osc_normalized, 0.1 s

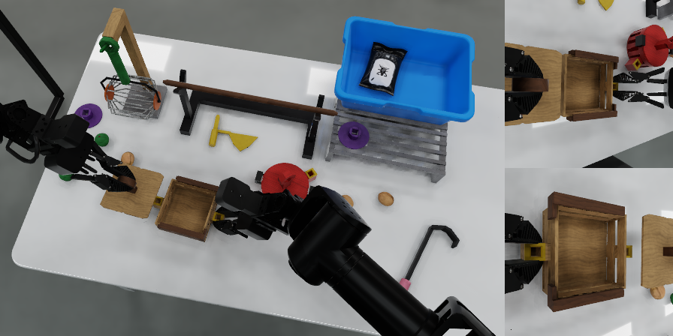R 373 137 29, 6 64 -77, 100 -9 0, 20. L 390 332 114, -6 -64 -77, -100 9 0, 14. Camera 142 22 896, 39 7 -92, 18 -98 0

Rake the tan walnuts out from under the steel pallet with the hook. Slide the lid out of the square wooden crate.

[0.000, 0.000, 0.000, 0.000, 0.000, 0.000, 0.85, 0.007, -0.002, 0.022, -0.002, -0.005, 0.002, 1.00]
